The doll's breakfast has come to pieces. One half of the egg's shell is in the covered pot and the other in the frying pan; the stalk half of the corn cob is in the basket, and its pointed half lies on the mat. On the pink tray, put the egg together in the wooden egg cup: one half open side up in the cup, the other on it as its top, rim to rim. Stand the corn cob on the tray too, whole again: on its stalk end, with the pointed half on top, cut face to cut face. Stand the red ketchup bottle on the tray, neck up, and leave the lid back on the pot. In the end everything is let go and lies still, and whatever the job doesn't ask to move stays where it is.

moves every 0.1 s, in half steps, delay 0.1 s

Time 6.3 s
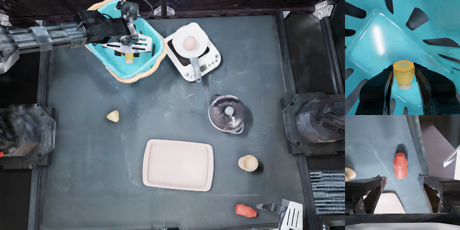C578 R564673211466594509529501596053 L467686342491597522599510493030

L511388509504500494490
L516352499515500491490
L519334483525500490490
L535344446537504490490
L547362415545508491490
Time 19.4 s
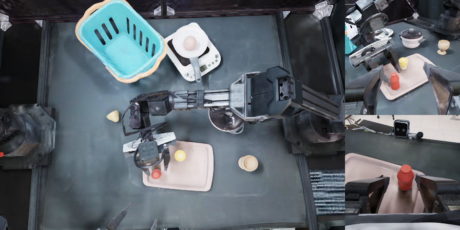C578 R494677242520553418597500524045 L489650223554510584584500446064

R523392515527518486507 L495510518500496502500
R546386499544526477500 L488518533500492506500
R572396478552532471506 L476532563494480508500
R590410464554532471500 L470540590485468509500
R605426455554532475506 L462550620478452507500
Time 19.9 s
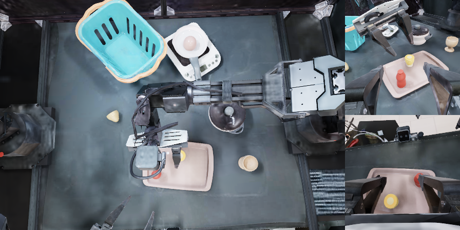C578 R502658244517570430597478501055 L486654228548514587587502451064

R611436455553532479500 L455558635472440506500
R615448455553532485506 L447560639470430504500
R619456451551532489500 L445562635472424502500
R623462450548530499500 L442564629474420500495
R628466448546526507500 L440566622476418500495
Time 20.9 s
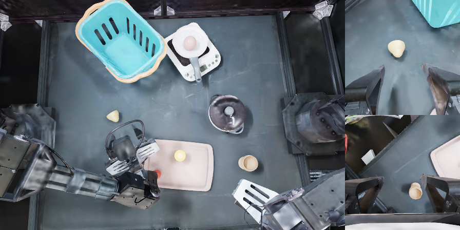C578 R556641223501598481579488440063 L465676277456547577586499550060

R578502467509500519500 L474524528500486502500
R552508477507498514500 L483516513
R531512484505498510500 L488512505
R513510491504498506500 L488506503
R500506494 L490506503
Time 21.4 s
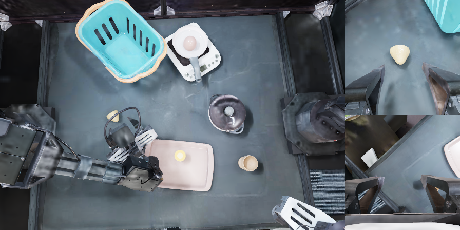C578 R571642217492599486579498439063 L462679281449548572581499558060

R496502496 L490506503
R496502496 L490506503
R496502496 L492506501
R496502496 L496504502
R496502496 L496504502
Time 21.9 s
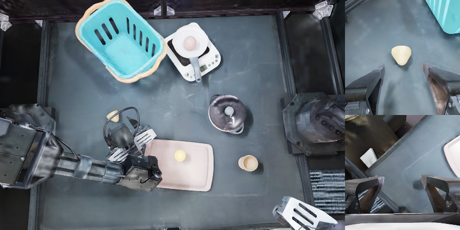C578 R571642217491599487579499439063 L461680281449547572581500558060

R498502496
R496502498
R498502496
hold
hold
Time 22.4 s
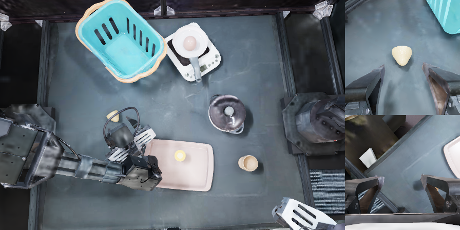C578 R571642217490599487579500439063 L461680282448547572581500559060

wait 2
R497508508506494500500 L493506512498502500500
R495516516510490499500 L485510521
R488530533518474499500 L478518533
R483538547526462500500 L478516539500502500500
R478554565534448496500 L482514537
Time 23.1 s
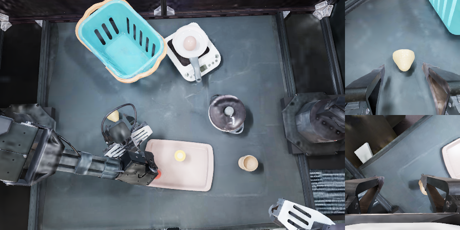C578 R570645219491599493586504449063 L457684285448546572581502558060

R475562577540440495500 L484510529
R479566577543440487500 L491506519
R483568571541444483500 L493502514
R490566560535458480500 L499498508
R495562550529468480500 L502496504
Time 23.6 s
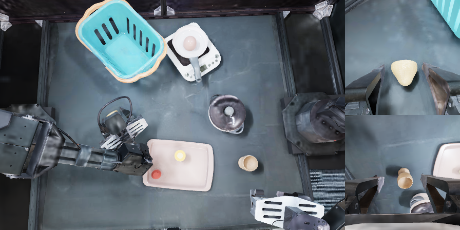C578 R565658232495598517600507493063 L454687291448545572582502558060

R498548534519482487500 L504494500
R500536524508494495500 L504492500
R503520516 L504494498500500496465
R503512514 L504494498500500496465
R505506514 L504496500500500496478
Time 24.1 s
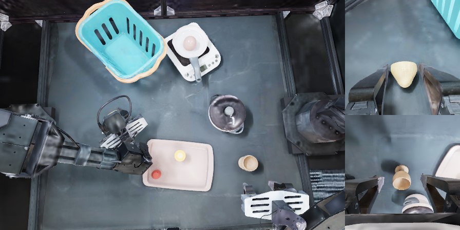C578 R564665236498597525600501504063 L454687291448546572581502558042

R503504514 L502496500500500498490
R503504512 L500498500500500500490
R503504512 L500500500500500500491
R503502510
R504500506
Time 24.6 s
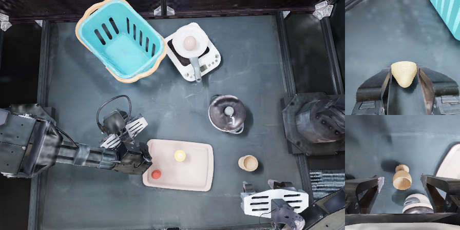C578 R564666237498597526600501504063 L454686291448546572582501558035

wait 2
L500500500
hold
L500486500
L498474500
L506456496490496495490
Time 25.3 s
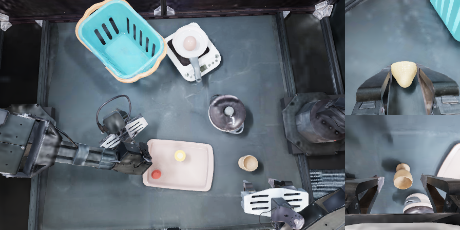C578 R564666237499596527600500504063 L454685291449547572581500558035

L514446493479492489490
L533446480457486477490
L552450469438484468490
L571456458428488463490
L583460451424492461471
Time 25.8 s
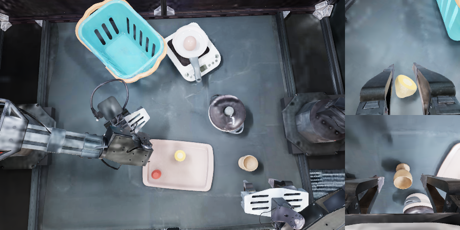C578 R564666237499596526600500504063 L460674287451570552578507563027

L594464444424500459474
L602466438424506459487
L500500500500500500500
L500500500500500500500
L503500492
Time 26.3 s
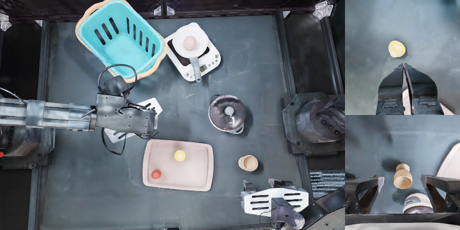C578 R564666237499596526600500504063 L471669279465592520579517559000

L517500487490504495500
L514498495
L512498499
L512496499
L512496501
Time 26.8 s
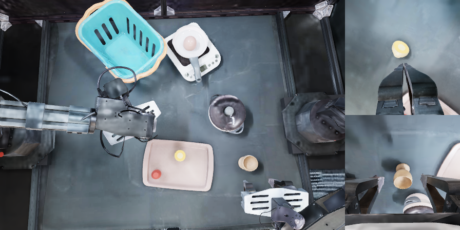C578 R564666237499596526600500504063 L471670278465592519580518557000

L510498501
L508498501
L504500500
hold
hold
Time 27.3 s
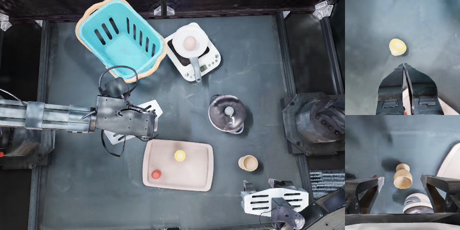C578 R564666237499596526600500504063 L473669278467593518580517557000

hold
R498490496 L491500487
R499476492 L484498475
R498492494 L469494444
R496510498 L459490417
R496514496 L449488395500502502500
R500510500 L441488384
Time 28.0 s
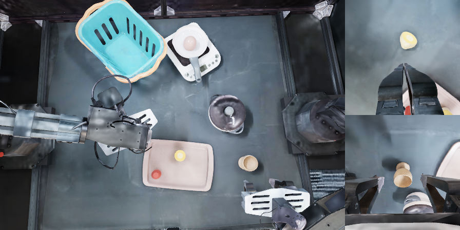C578 R564665237498596526600501504063 L469668269467593518580517558000

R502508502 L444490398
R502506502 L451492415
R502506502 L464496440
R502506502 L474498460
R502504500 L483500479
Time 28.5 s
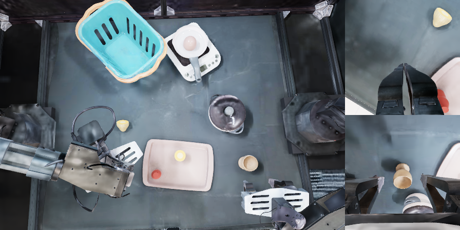C578 R564666237498597526600501504063 L461665250468593518580517557000

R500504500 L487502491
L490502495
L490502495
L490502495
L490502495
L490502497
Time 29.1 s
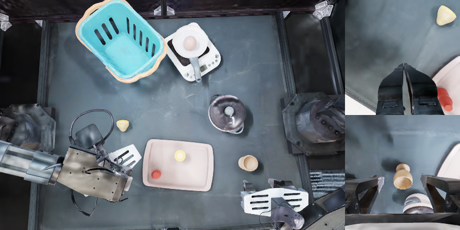C578 R564666237499596527600500504063 L460665249467593518580517558000

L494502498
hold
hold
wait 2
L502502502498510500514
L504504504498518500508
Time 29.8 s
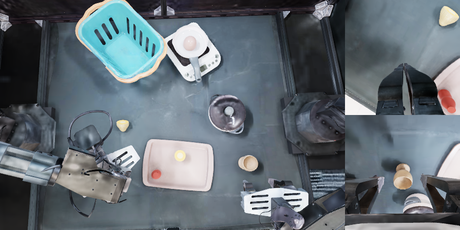C578 R564666237499596527600500504063 L459665248466592518580518557001

L505506508496536504510
L507506512494552506500
L509506517491568509509
L511508519491578513507
L513508519491582515510
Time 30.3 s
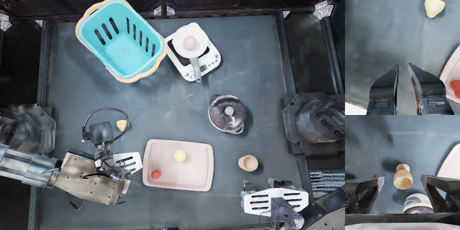C578 R564666237499596527600500504063 L459666250470592524594524524016

L513510521493584518507
L513512521495584520510
L513512519497584520507
L513512519499584522511
L513512519498584524508
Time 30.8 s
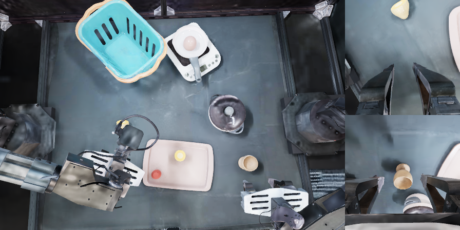C578 R564666237499596527600500504063 L460666254477591535584537460031

L513512519500582526511
L511512521502582528507
L511514519504582530510
L511516519504582532507
L511516519506580534510
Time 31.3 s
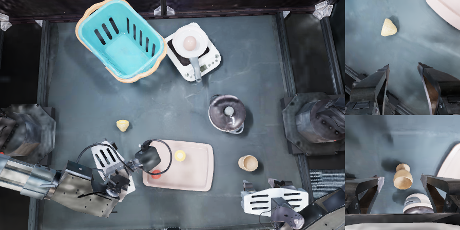C578 R564666237499596527600500504063 L461668259484587546533549419047

L511516519506580536507
L509514519508578539508
L511514519508578539505
L509514519509578541500
L509514519509576543500
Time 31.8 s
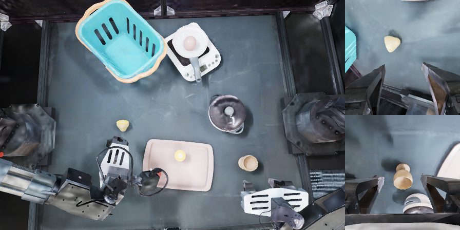C578 R564666237499596527600500504063 L462669264492582557466551421059

L509514519511576545500
L509516521511574545500
L509518521513572547500
L509518521513572549500
L509518521513568549500
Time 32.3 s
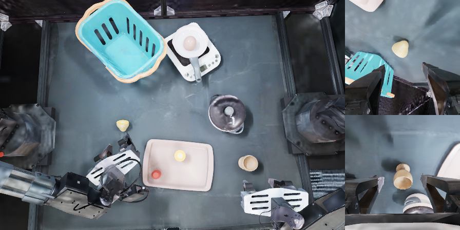C578 R564666237499596527600500504063 L464671269499576565414533461059

L507520520513562547500
L505520518512548539500
L505520518510540535500
L505520518505524520500
L505522520503510508500
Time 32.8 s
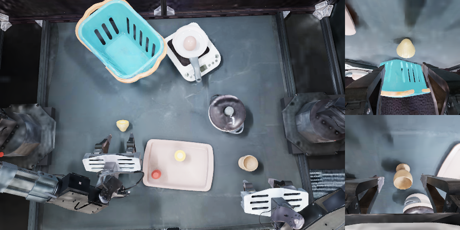C578 R564666237499596527600500504063 L465673274504571570400505500059

L501516516
L501512512
L499508508
L501508508
L501508508
L499508508
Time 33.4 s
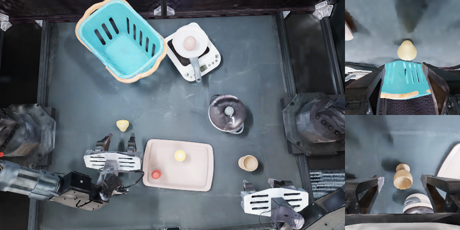C578 R564666237499596527600500504063 L466675275505571571400503504059

L500504506
hold
hold
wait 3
L496502506494502502500
L491502511490502501500
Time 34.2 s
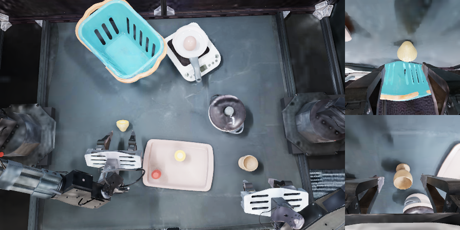C578 R564666237499596527600500504063 L466676276504571571400502503059

L489504515486500501500
L491506517484500501500
L495514518490500501500
L499518516
L501522516
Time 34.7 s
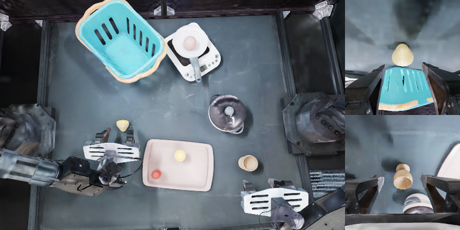C578 R564666237499596527600500504063 L464678280503576565400501503059

L501528520
L503528520
L503524518
L501518514
L501516510
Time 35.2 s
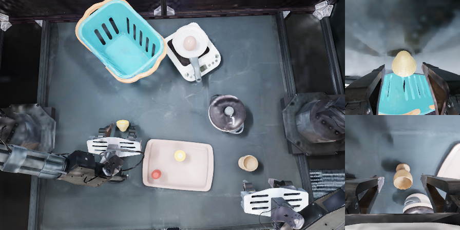C578 R564666237499596527600500504063 L464683284503576565400501504059

L500510506
L500504502
hold
hold
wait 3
L498502500500500500466
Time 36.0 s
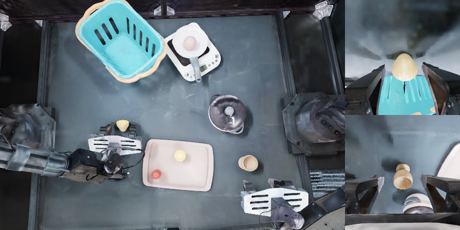C578 R564666237499596527600500504063 L464685285503576565400501504059

L498502500500500500466
L500500500500500500478
L500500500500500500490
L500500500500500500491
L500500500500500500491
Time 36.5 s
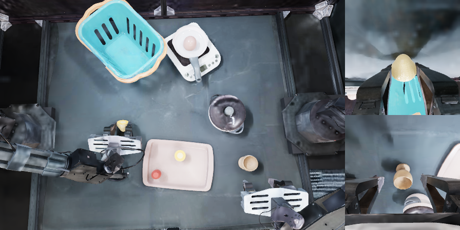C578 R564666237499596527600500504063 L464685285503576564400501504035

hold
L504482498498500498490
L508466499
L510448497491498483490
L512440495482498473490
L525442486465494452490
L535448478452490435490
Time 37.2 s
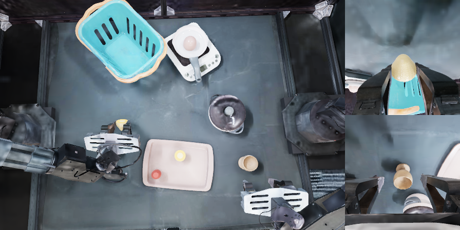C578 R564666237499596527600500504063 L465678284510580559401511502035

L552452469444488428490
L560452464440488428490
L569456458438488432490
L575458455434488434490
L579464451432488440490
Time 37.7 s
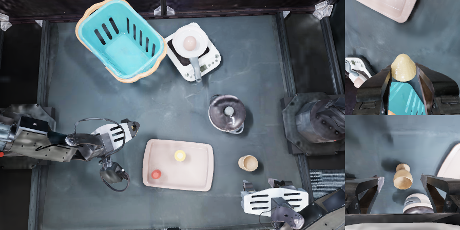C578 R564666237499596527600500504063 L477670277548583527419554477035

L581466449429490445490
L583468449427492451490
L586470447425494455490
L585472449420494459490
L587474449420494461490
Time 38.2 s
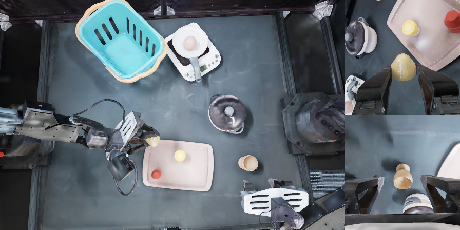C578 R564666237499596527600500504063 L494665266576564492445557439035

L587478451418498465490
L585480453416500467490
L577488461418502473490
L568496466421504475490
L552508475439504482490
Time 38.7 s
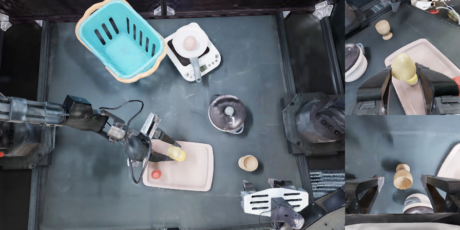C578 R564666237499596527600500504063 L510666255587533463455520413035

L537514484453504485490
L523514491475502488490
L516512499489500491490
L510508501496500494490
L504508500
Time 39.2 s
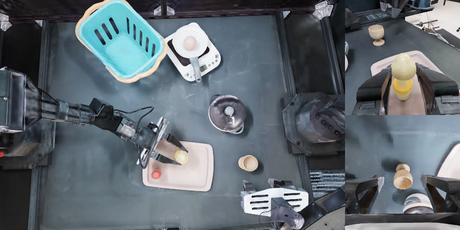C578 R564666237499596527600500504063 L515673252587519455454498411035

L506498500
L508490503
L508486503
L508484503
L508484503
L508484503
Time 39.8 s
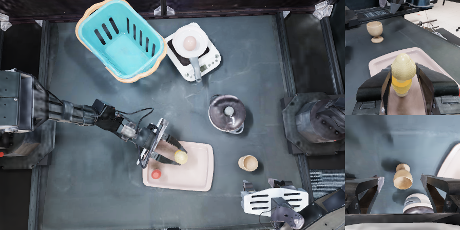C578 R564666237499596527600500504063 L514675252587518454454498411035

L508486503
L506490502
L504492502
L502494500
L502496500
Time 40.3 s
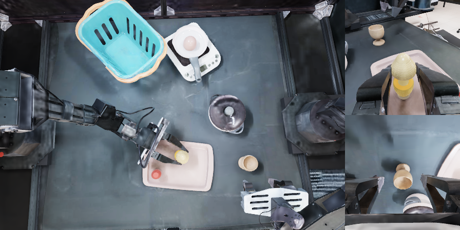C578 R564666237499596527600500504063 L515674252588516455454499411035

L502496500
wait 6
L492504503506500502490
L486512507510500505490
L486522505508500506490
L488530503506500506490
L492530499
L494532498
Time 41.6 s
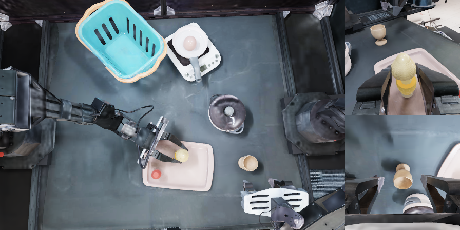C578 R564666237499596527600500504063 L515674253588518456454504411035

L492528497
L494522498
L494518498
L494518498
L494518498
L494516498
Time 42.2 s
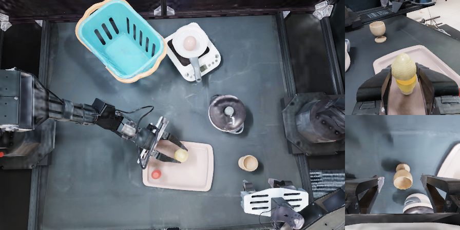C578 R564666237499596527600500504063 L515676253588519456454504411035

L496512498
L496510498
L496506498
L498502498
hold
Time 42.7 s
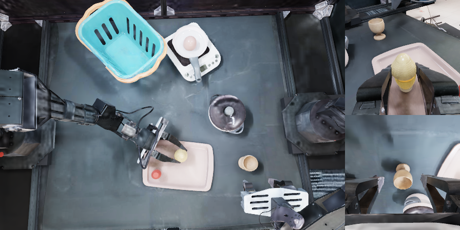C578 R564666237499596527600500504063 L514677253587520456454503411035

L498502498
L498502498
hold
hold
hold
L494508500
L488512499
L492508499
L498502500
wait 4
R499500510498506500500 L506494498500500498490
R499498520498512502500 L512486497500500494490
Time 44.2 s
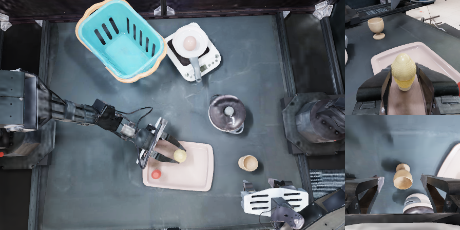C578 R564666237499596527600500504063 L514678253587520456454503411035

R496500538496526502500 L506492498498500496517
R497504548496536504500 L502498500498500498517
R499514546498536500500 L502498498498500498512
R504520536502528498500 L502496498
R506526524502516496500 L492486503498500500507
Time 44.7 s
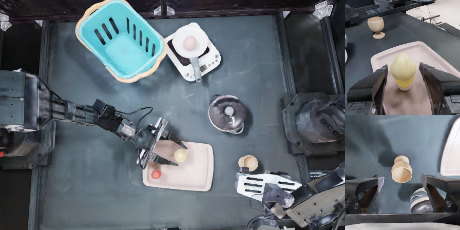C578 R563667245502597525599502483063 L514678253587520456454503411050

R507530516502508496500 L480476507498500502507
R509536513 L459446519500500498510
R509540513 L444418535500498496506
R507540510 L433420546498498496506
R507536510 L427432545
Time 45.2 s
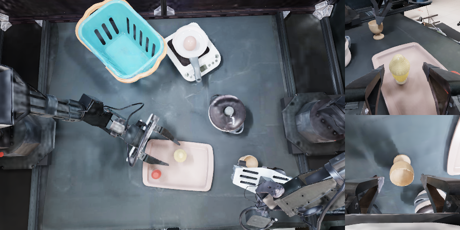C578 R563673248505597525598501478063 L506671255587522455454502411062

R507528510 L446454537
R507524510 L466460526500500494500
R505516508 L483476511
R506510506 L494484506
R506506504 L498490502
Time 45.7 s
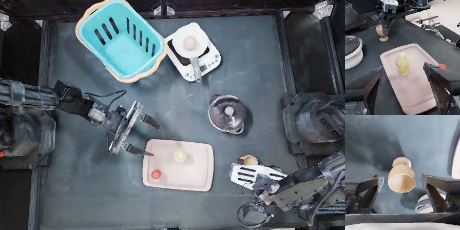C578 R563678249505597525598501478063 L497663262587521456454503411064

R508506504 L500490504
R506506504 L502490504
R506506504 L502492504
R506504502 L502492504
R502502502500500500472 L502494502
